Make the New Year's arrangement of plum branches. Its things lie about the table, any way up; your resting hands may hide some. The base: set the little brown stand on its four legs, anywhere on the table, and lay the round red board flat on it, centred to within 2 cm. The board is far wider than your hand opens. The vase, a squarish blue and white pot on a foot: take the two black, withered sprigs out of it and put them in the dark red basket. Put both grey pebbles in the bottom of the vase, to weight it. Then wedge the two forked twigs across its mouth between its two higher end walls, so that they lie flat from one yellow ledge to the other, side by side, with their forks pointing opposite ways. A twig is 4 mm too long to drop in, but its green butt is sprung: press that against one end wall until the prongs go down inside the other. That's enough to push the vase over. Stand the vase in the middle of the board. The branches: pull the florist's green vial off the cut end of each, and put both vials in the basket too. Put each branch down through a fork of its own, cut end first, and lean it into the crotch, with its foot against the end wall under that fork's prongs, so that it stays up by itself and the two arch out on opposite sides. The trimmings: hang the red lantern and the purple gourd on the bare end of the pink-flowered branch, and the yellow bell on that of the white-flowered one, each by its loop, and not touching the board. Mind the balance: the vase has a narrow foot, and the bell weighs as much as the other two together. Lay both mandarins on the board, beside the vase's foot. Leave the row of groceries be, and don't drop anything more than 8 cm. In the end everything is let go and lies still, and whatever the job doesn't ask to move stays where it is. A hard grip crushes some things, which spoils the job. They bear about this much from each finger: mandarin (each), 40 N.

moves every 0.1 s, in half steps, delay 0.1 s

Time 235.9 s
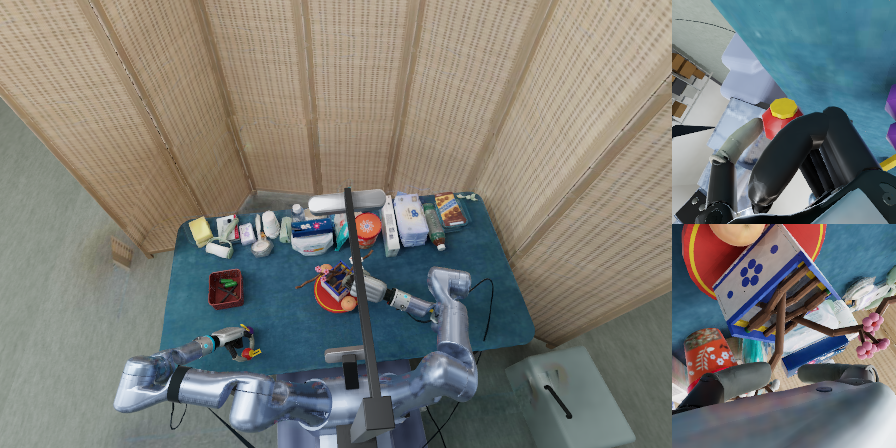C558 R510780371458566562411457486020e576723341 L418819318571552453528541587039e388709281

L502496504
L500496504
L500498504
L500498504
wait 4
L504490504502500498490
L509480507503500494490
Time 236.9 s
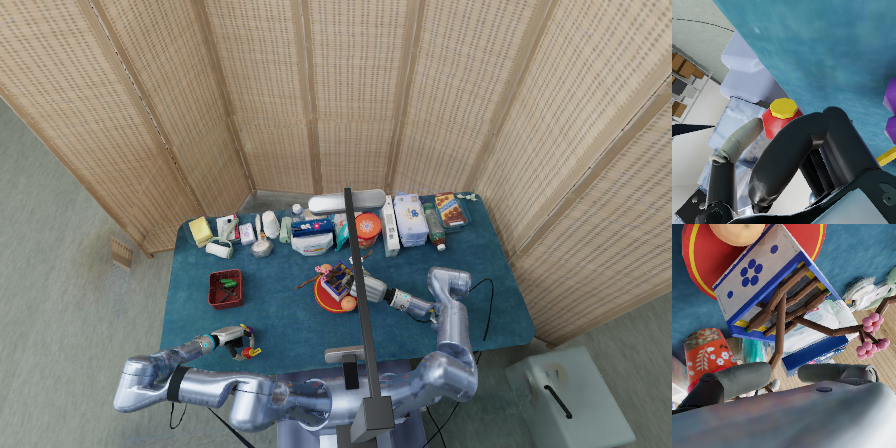C558 R510780371458566562411457486020e576723341 L419818319572552453528540587039e388708281

L519460514507500489490
L524444519512500485490
L533430531514496477490
L540426540513492471490
L547428557516480465490
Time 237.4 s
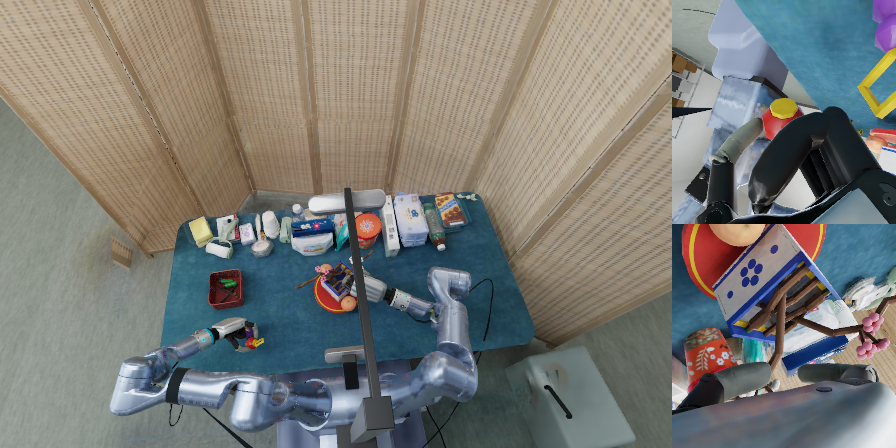C558 R510780371458566562411457486020e576723341 L426803326581542460531526591039e388707278

L549434569516470459490
L555448570517460453490
L555460572519452454490
L554482566519448456490
L554492564520446458490
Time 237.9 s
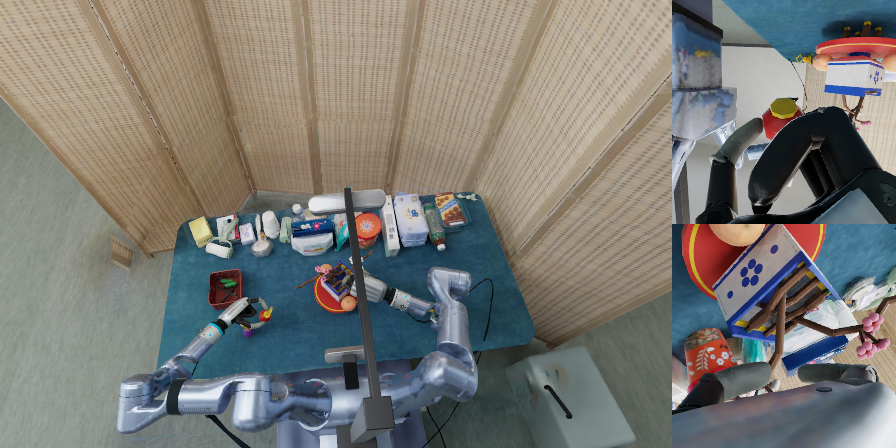C558 R510780371458566562411457486020e576723341 L438791346599513501499502600039e389720269

L554508562518450464490
L556518562517452470490
L555516552512468479490
L556508540506482484490
L538500526503492494490
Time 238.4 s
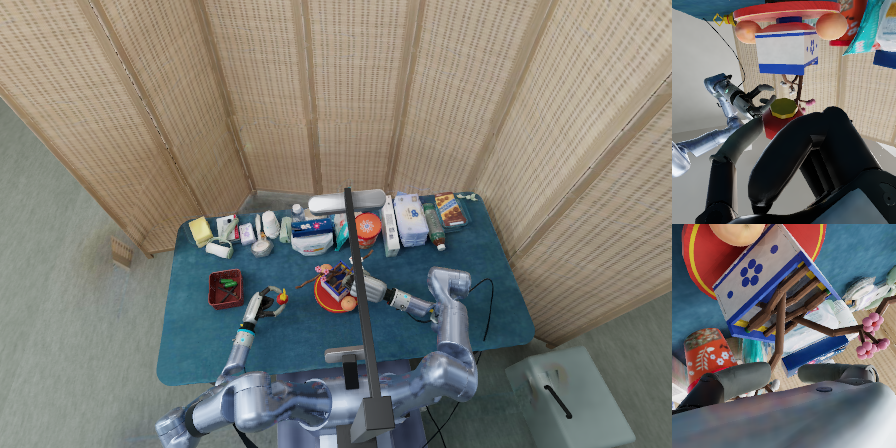C558 R510780371458566562411457486020e576723341 L450795360593492535465493593039e399747258

L529498513
L511496507
L506498503
hold
hold
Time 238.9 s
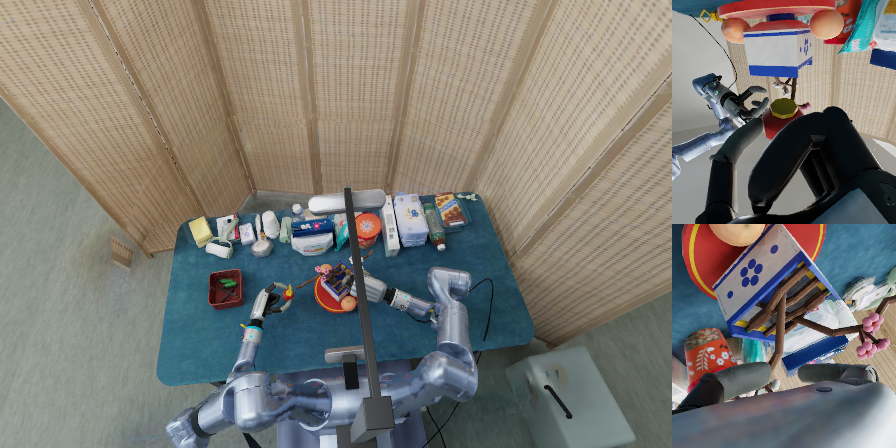C558 R510780371458566562411457486020e576723341 L453795362593490536464494593039e403753257

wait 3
L510498503
L516498506
L523498508502498498490
L529500513
L531504513
L529506515
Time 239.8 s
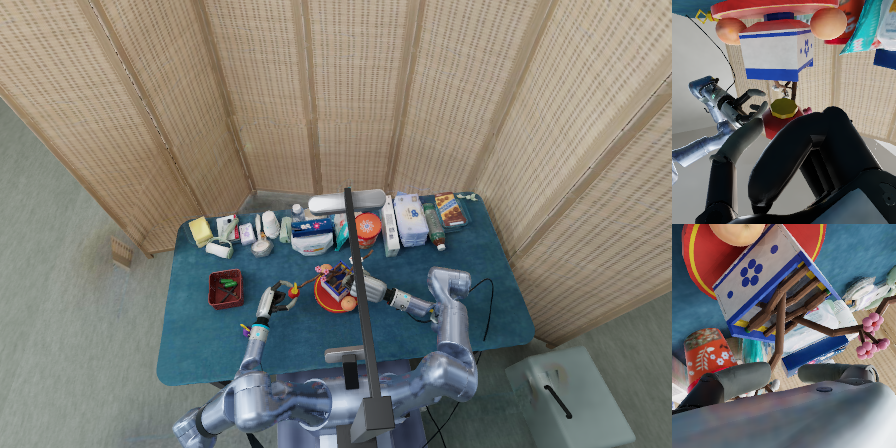C558 R510780371458566562411457486020e576723341 L459795364593490536463493593039e406757258

L529506515
L527504515
L526498517
L528494517
L519494510
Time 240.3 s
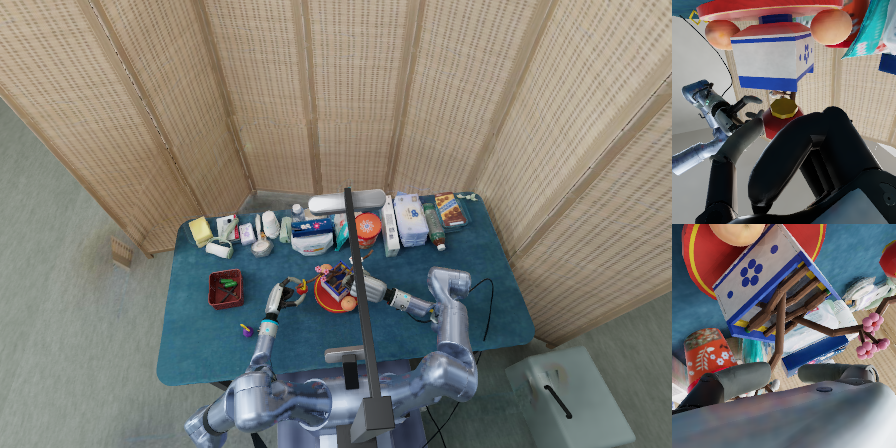C558 R510780371458566562411457486020e576723341 L466796368593490536463493593039e411761260

L517498508
L515502510
L517502510
L509502507
L508504505
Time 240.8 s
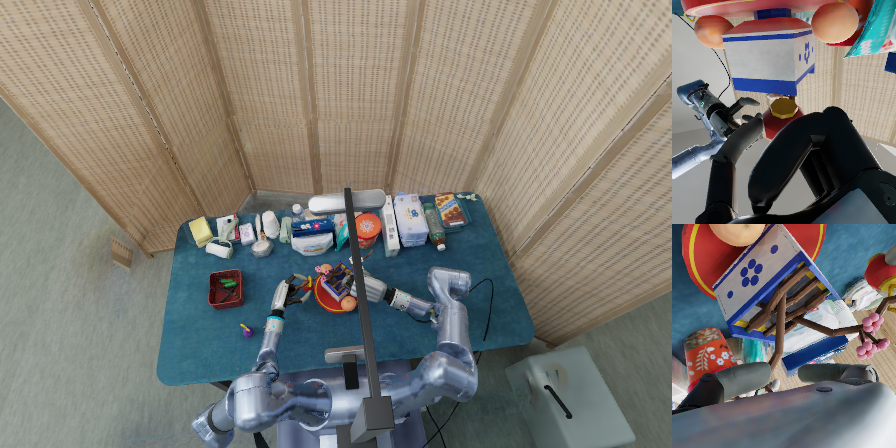C558 R510780371458566562411457486020e576723341 L470795370593489536463493593039e413764262

L508508505
L510508505e500502520
L508506505e494500520
L504508500
L498512498
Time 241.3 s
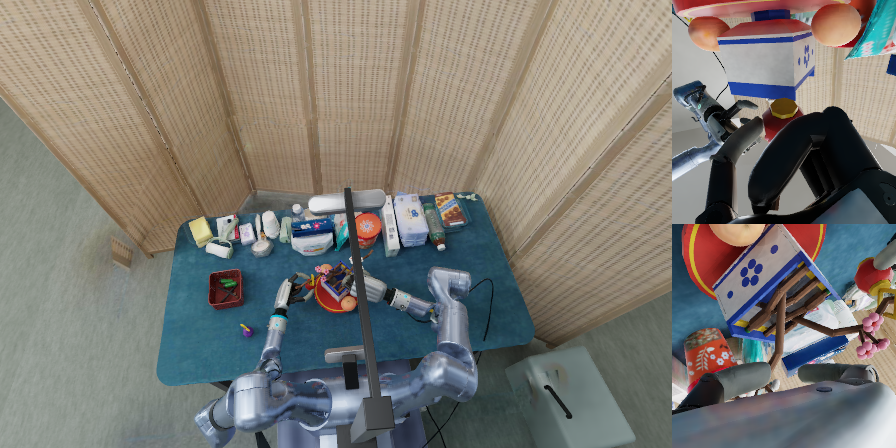C558 R510780371458566562411457486020e576723341 L472796372592488536463493593039e414765264

L496510498
L498506498
hold
hold
R512504497498502496527 L500502498500500500520
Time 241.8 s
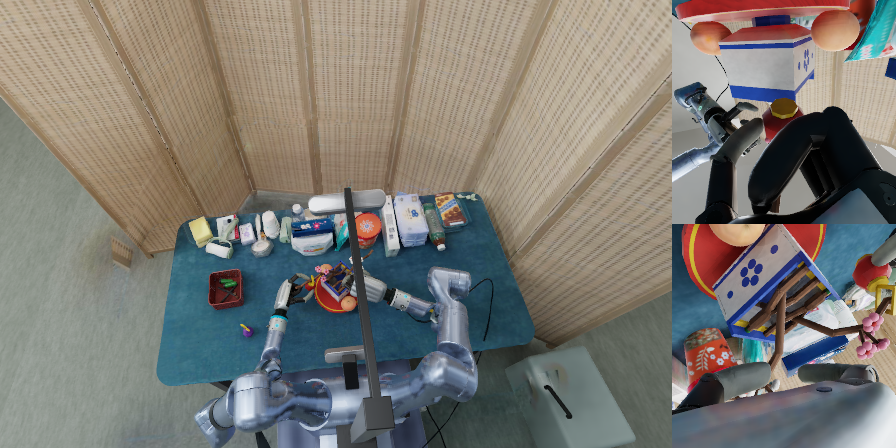C558 R510780371458566562411457486020e576722341 L472797371592489536463493593039e414765264

R523508494497502492527 L498502500500500500520
R552522487490502481513 L500502500500500500516
R576532480487504471500 L500500500500500500506
R593538479486502460500
R599542478482498458500 Le491494513
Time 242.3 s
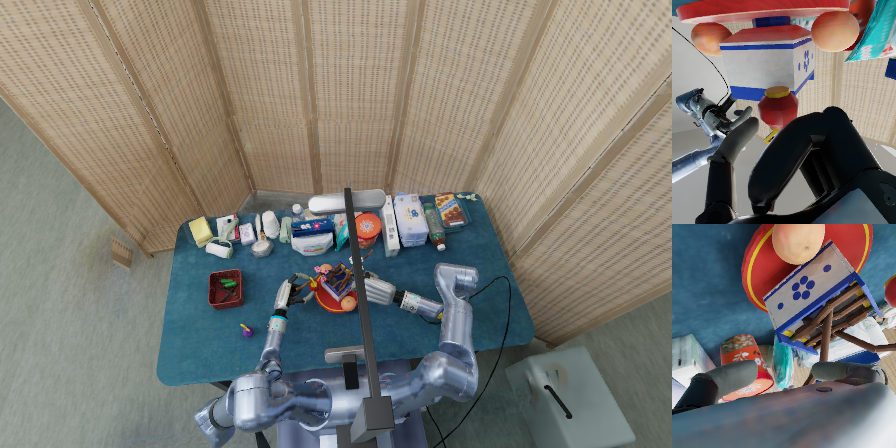C558 R525787367474579556404475491043e579714341 L472797371592489536463493592049e413764264

R605544478483494454500 L488502495e483488510
R609544479483490450500 L479502490
R607542479483488450500 L461506486
R605542478483488450500 L448510481
R605542476483488450500 L455510483
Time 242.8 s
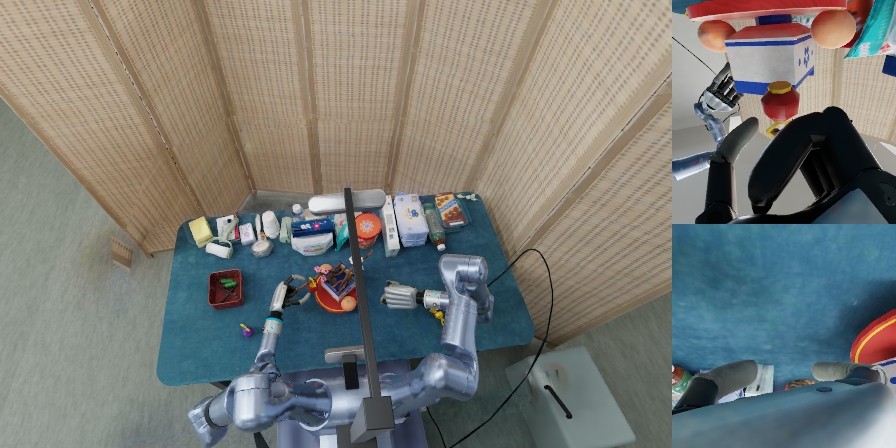C558 R552798361508591540402515484043e577701340 L465797369592487536463493593049e409761265

R607542477485488450500e482472498 L469508489
R605544476485492452500e480484500 L486504495
R601546478483496454500 L492504499
R592550481480496456500
R586552483482496458500
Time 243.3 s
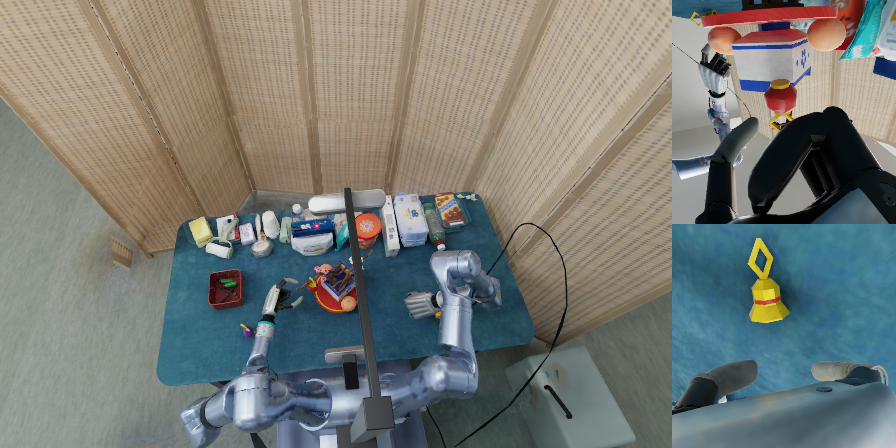C558 R579810355544586526418551474043e571697341 L462799367592488536463493593049e407759264

R560540488487498471500
R537526494492500481500
R516512500497500492500
R504504500
hold
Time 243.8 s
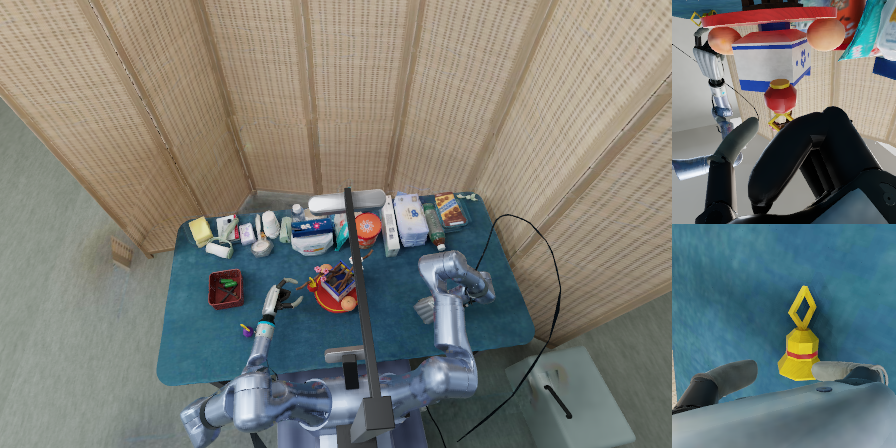C558 R588816353557580521427561469043e565702343 L462799367592488536463493593049e407759264

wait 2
R502510500499502494500
R506520501499504490500
R510534501499506490500
R514544501499506492500
R512536501
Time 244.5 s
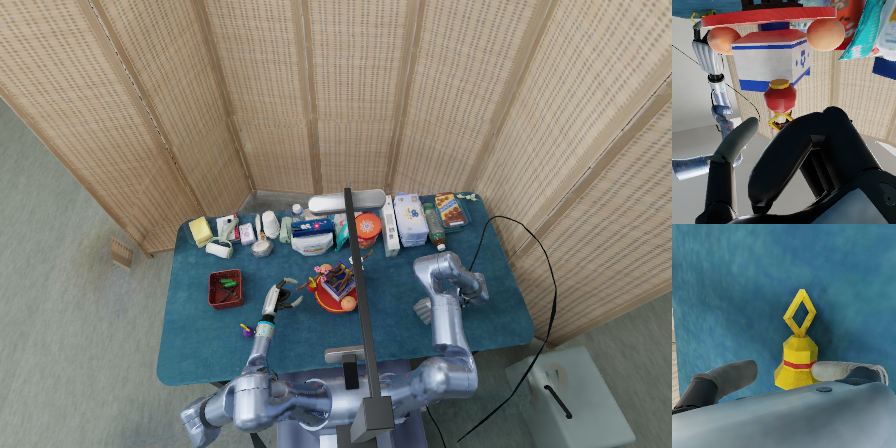C558 R590823354563575518430566472043e563705343 L461799367592488536463493593049e406759264

R510524499
R504512498
R502504498
R500506500500500500485
R500508500500500500485
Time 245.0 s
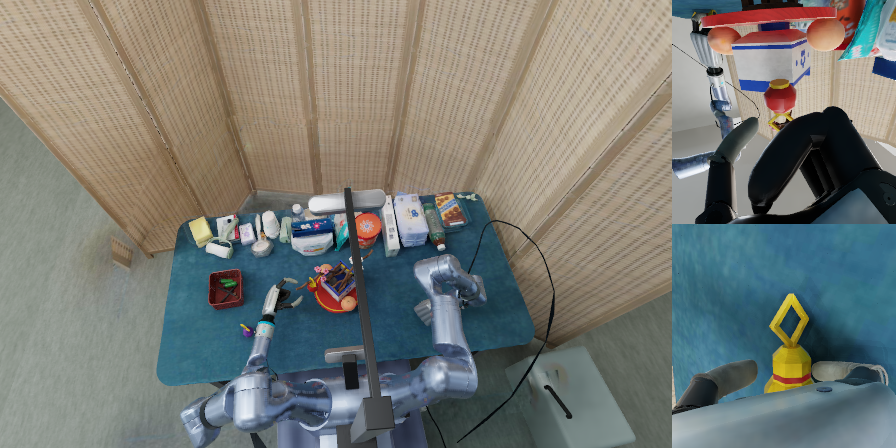C558 R591826354564575518430566472042e564709344 L461799367592488536463493593049e406759264

R498508498500502500492
R500508498
R500506498500500500470
R500502498498500500470
R500502498498500500474
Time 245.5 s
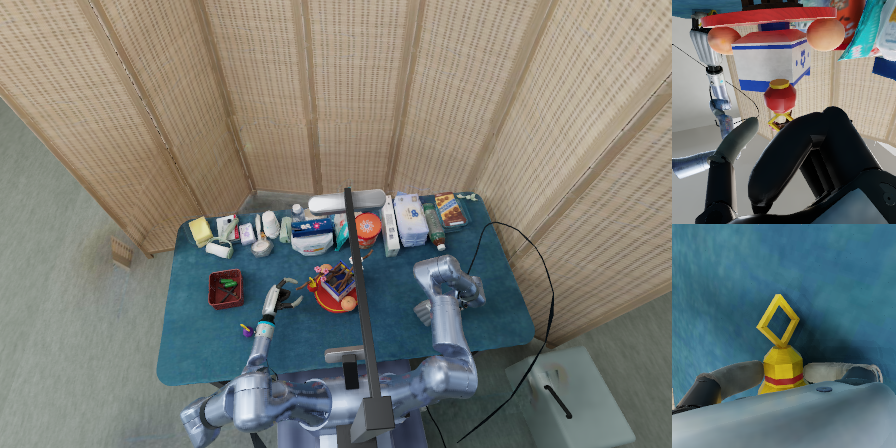C558 R591827354564575517430566472030e564710344 L461799367592488536463493593049e406759264

R500502498500498500474
R500502498500498500474
R500492498
R500482498
R500464500
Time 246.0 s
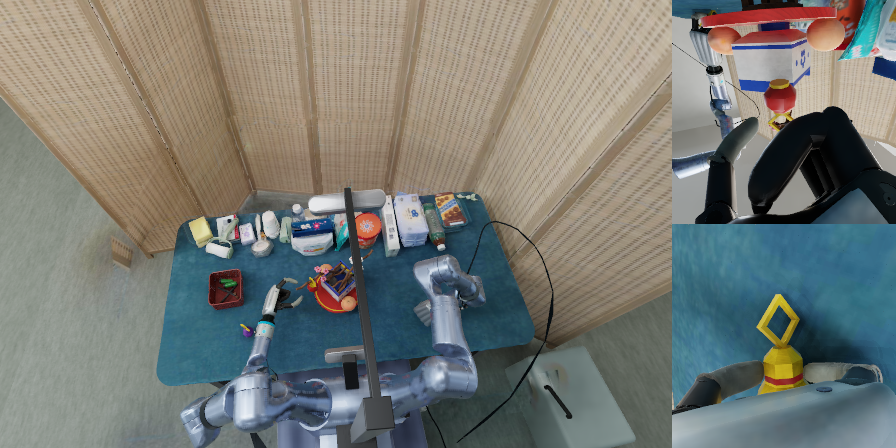C558 R591826354564575518430566472030e564708344 L461799367592488536463493593049e406759264

R500450502
R500458502
R498472502
R498486500
R500494502
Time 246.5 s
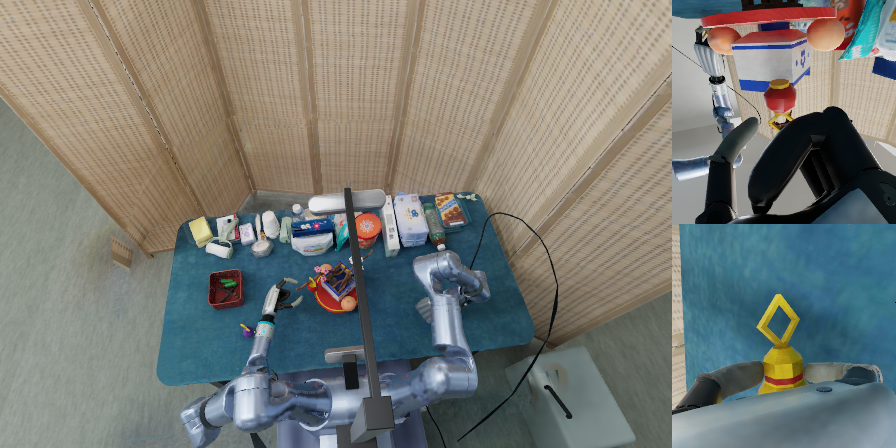C558 R591817354564575518430566472030e563702343 L461799367592488536463493593049e406759264

hold
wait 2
R493496505499508508490
R489494511497514514490
R480490520494526523490
R471488527489538533490
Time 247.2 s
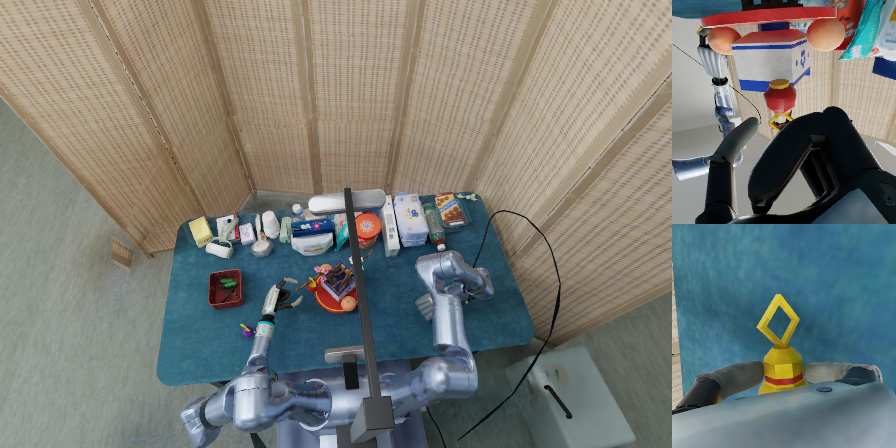C558 R588816357555583504418555482030e568704342 L461799367592488536463493593049e406759264

R467486533490542539490
R467484533490542541490
R467484533490544543490
R466484535490544541490
R467486533490544541490
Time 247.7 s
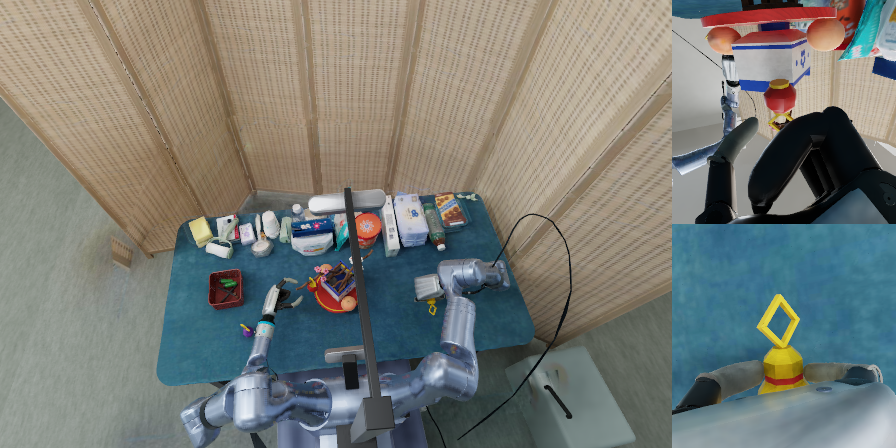C558 R580812364521595479404524512030e581710340 L461799367592488536463493593049e406759264

R462484534490546543490
R465484533490546543490
R464486535492546541490
R465486533490546541490
R464486535490546541490
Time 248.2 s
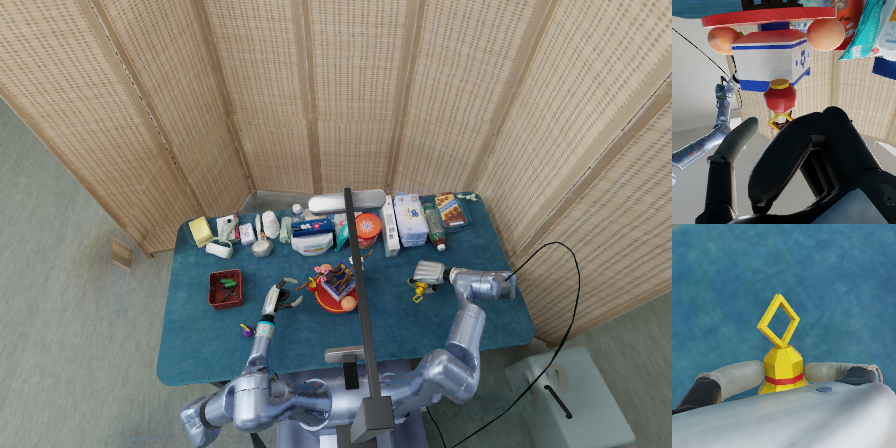C558 R571808373473591469415492552030e592719335 L461799367592488536463493593049e406759264

R466484535490546541490
R467486533488548541490
R467486533488548541490
R466486535488548541490
R466486535488548541490
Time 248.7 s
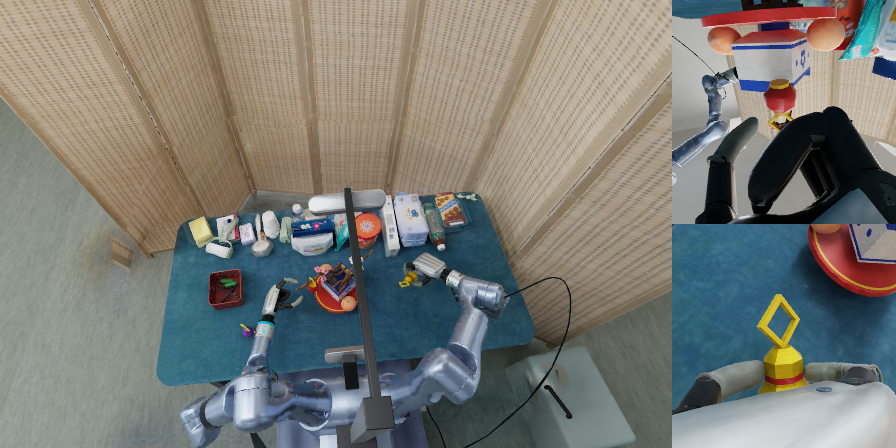C558 R562804382431570481451474583030e594724333 L461799367592488536463493593049e406759264

R467486533488548543490
R467484533488548543490
R467484533488548541490
R465484533488546541490
R463484532486546543490e498516496
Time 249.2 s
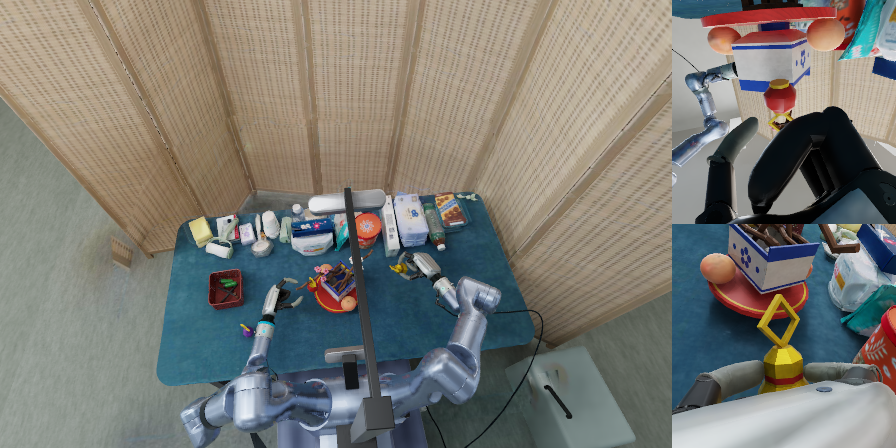C558 R554800390408538511501475597030e593728332 L461799367592488536463493593049e406759264

R462484534486548543490e494520497
R464484535485550545490
R463484532487550545490
R461482532488548543490
R461484528488542539490
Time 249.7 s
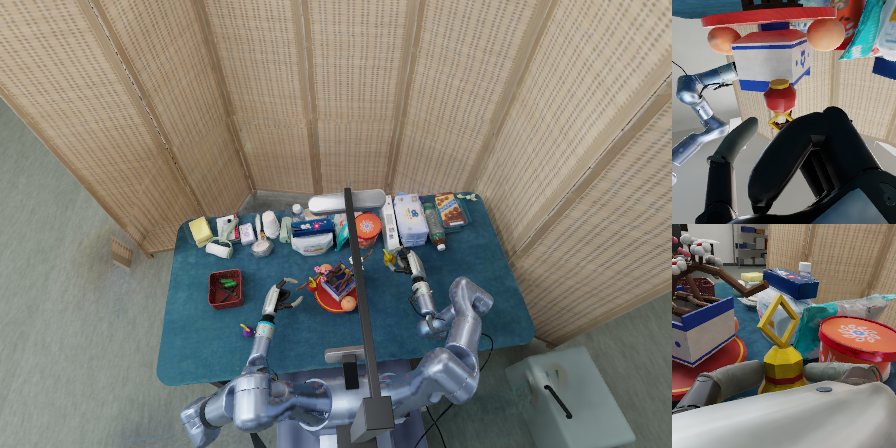C558 R544796399413507549549497587030e589734333 L461799367592488536463493593049e406759264

R459484526490538535490
R454488516494524521490
R451492507497512512490
R464496502499504506490
R476498500
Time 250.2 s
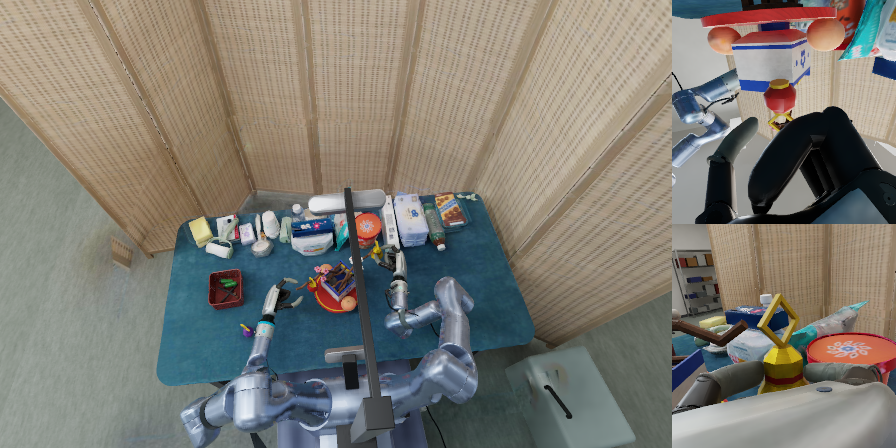C558 R534794403423495564563511577030e580739335 L461799367592488536463493593049e406759264

R490498501
R496498502
hold
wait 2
R497500494502498500490
R493500487506496503490
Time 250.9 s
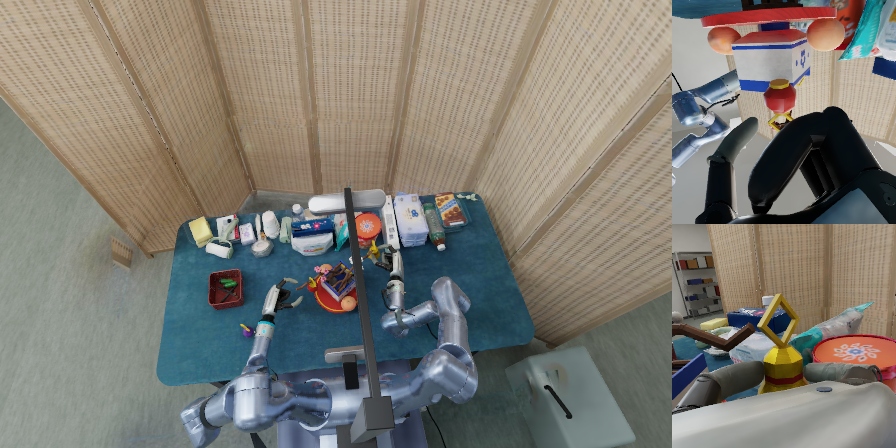C558 R532793403423495564563511577030e579740334 L461799367592488536463493593049e406759264

R488504479508490505490
R486506475510488505490
R492506483506492501490
R491508487
R489506487502498500490
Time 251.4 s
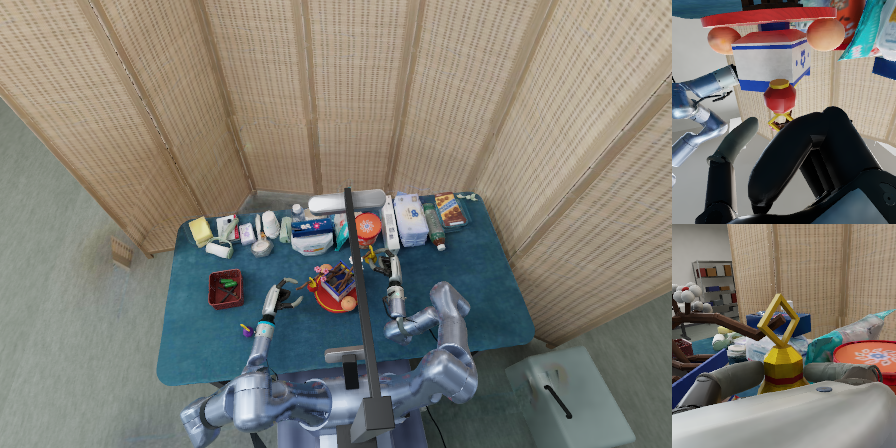C558 R530794398419490558558508581030e578744333 L461799367592488536463493593049e406759264

R487508485
R495504491
R496504496
R496508496
R493510493
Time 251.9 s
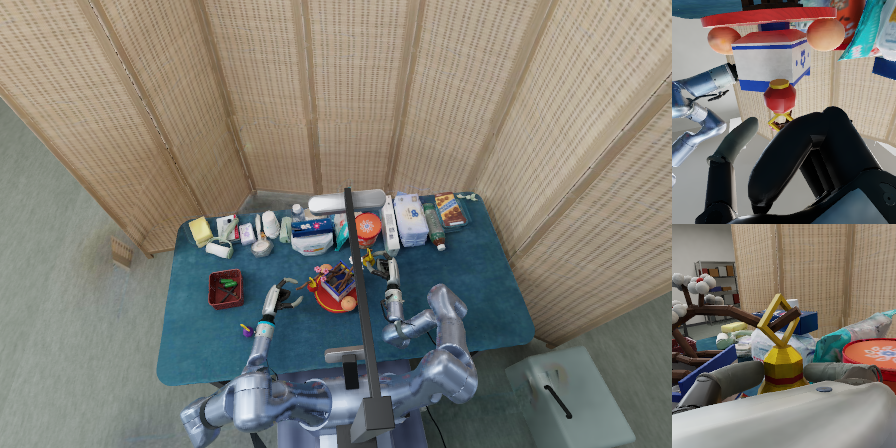C558 R528796396419489557557508582030e577746332 L461799367592488536463493593049e406759264

R497506494
R500506498
R502508500
R500506500
hold
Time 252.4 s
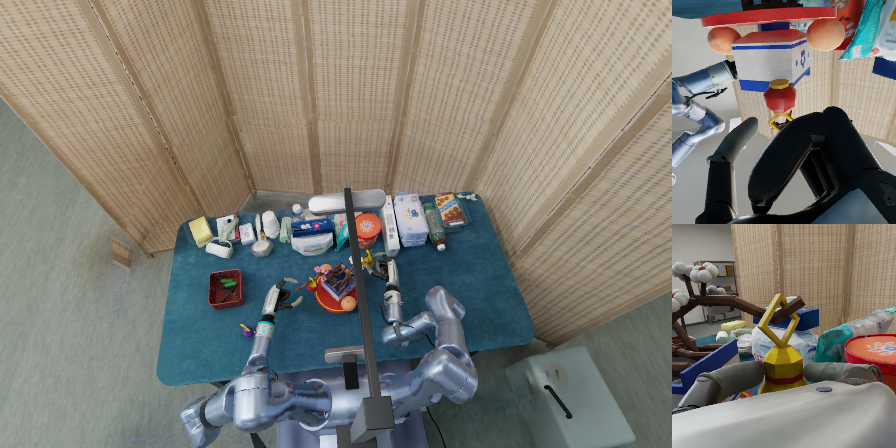C558 R527798396419489558557508582030e576747331 L461799367592488536463493593049e406758264

hold
hold
R500502500502500500520 L493486493502500498500
R500502500502500500520 L483474488506502497500
R500502498500500500516 L468460481508502497500
R500500498500500500505 L458454474506504499500
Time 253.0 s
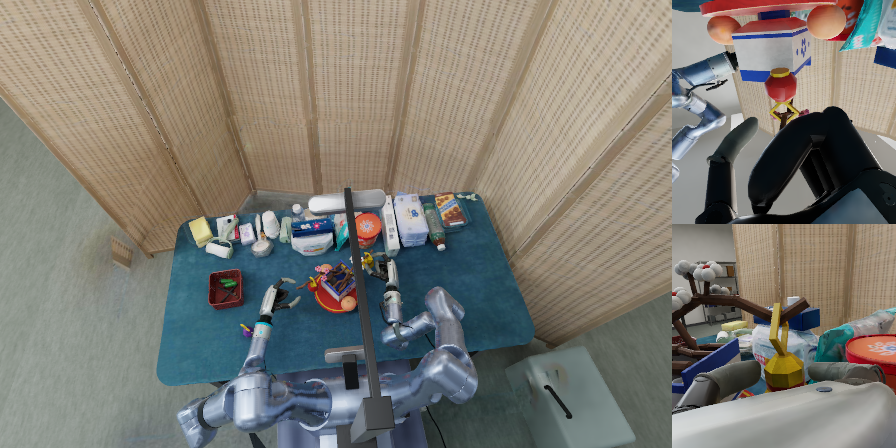C558 R527798396419488557557507582038e576748331 L458794365592485535463491593049e403754263

L458454474506504499500
L452462475502502500500
L444468472498502502500
L441468472496504504500
L460478480497504506500
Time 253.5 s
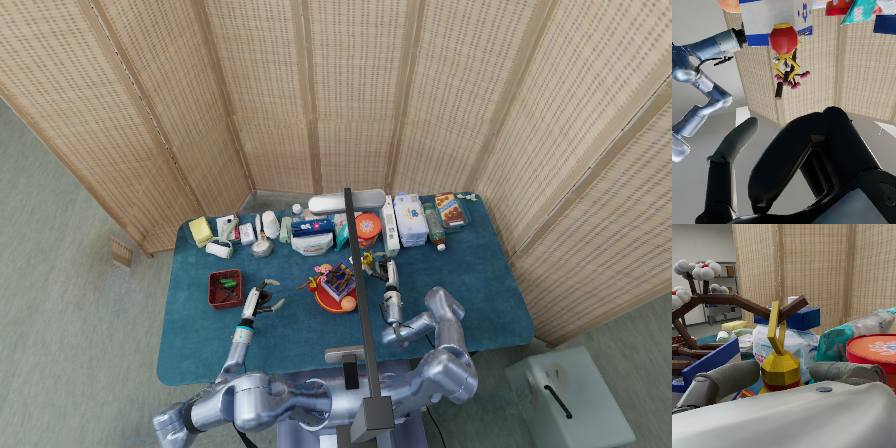C558 R527798396419489557557507582039e576748331 L445784358593484533466491594049e395742260

R506502497 L456492479495502510500
R511502493 L444498476491502509500
R515502491 L430500473489502513500
R511500493 L452502481491502511500
R517502488 L452512479492502515500
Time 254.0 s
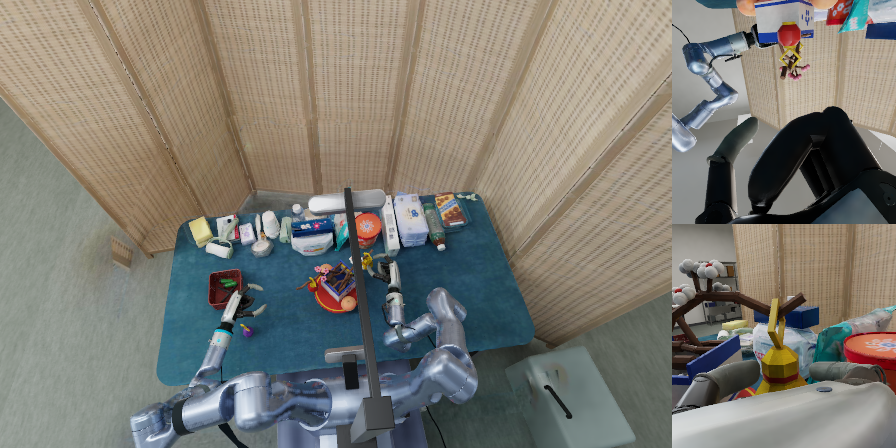C558 R530798394419489557557507582039e578748330 L431782353595493532468494595050e390728258

R526502482 L446522475492504517500
R532504479 L435528471490504521500
R519502488 L460518482495502514500
R511502493 L467528485496504516500e501500494
R509500493 L464544476494506520500
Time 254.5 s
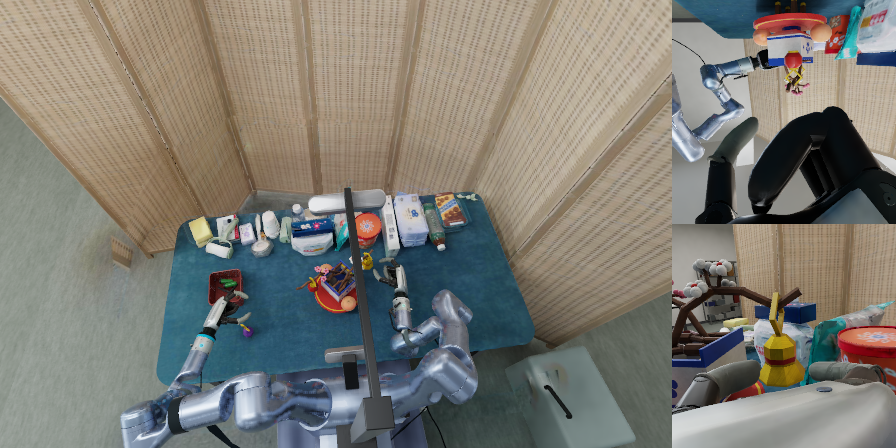C558 R535799390419488557557507582039e581748329 L421788348596508527473496596050e389722259

R511500491 L450552475494502523500
R507500495 L470534483496502516500
R504500498 L479542486494502516500
L481558484494504520500
L480568480492504521500
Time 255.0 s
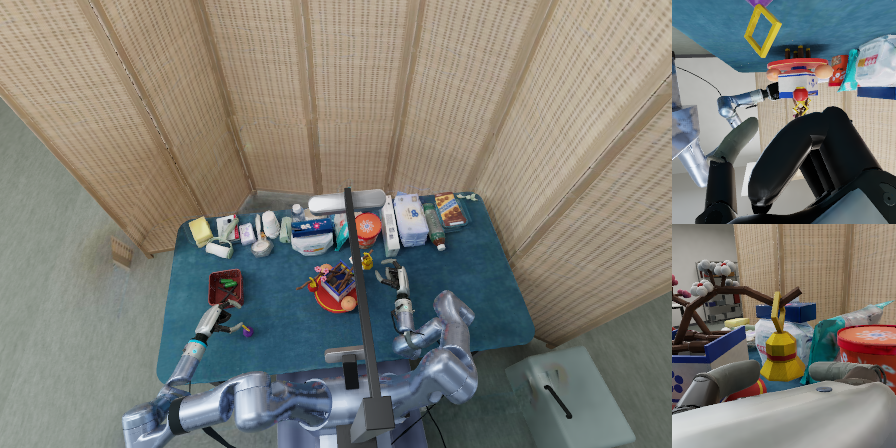C558 R536799389419489557557507582039e582748328 L412800343593527524476496597050e389724259

L487546487494504516500
L495542491495504512500
L497546492495504514500
L499546492493502511500
L499534494495502510500
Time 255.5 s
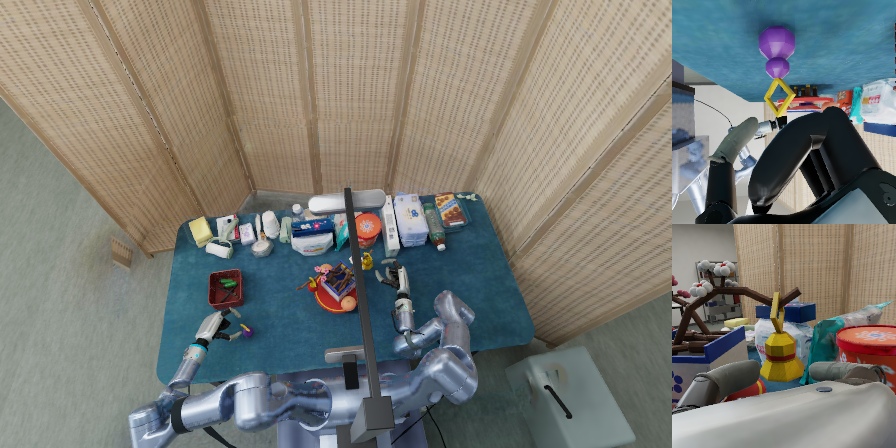C558 R537799389419488557557507582039e582748328 L409812340589541520479498598050e390728260

L500528496497502508500
L500522496
L502518496498500504500
L502516496497502506500
L502514498
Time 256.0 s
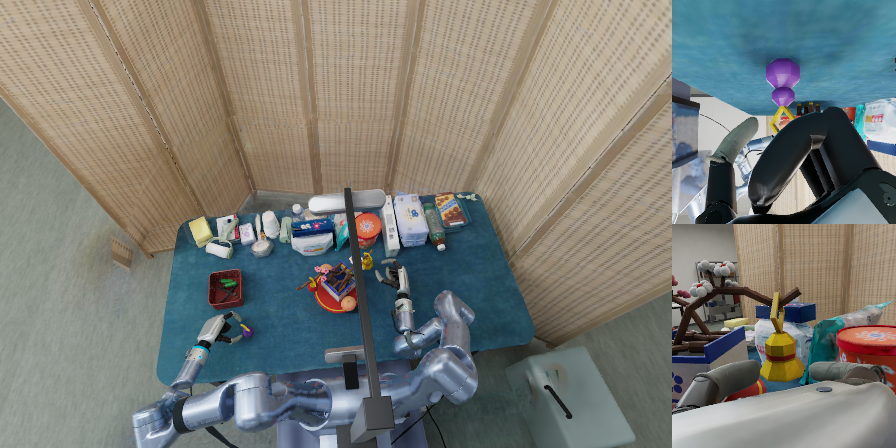C558 R537799389419488557557507582039e582748328 L409817339587547518481499598050e391731260

L502514498498500502500
L502516498498500504500
L502512498
L502506500
hold
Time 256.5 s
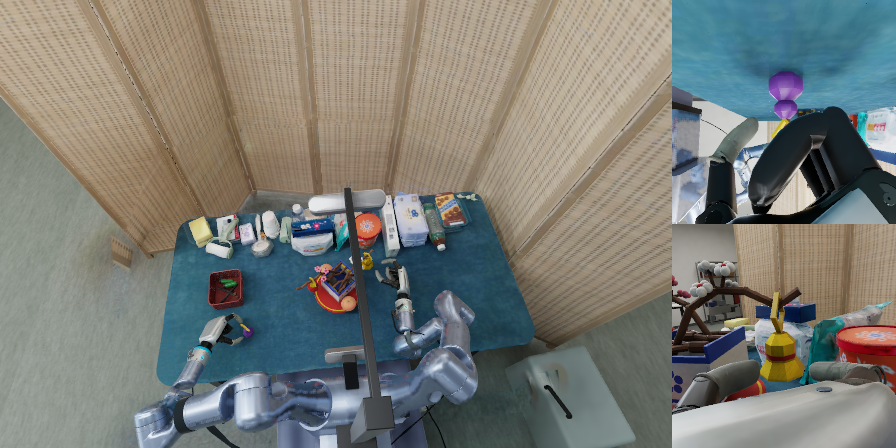C558 R537799389419488557557507582039e582748328 L408820339586549517481499598050e391732260

hold
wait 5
L504504500
L506508501
L512520503500500502500
L518530504
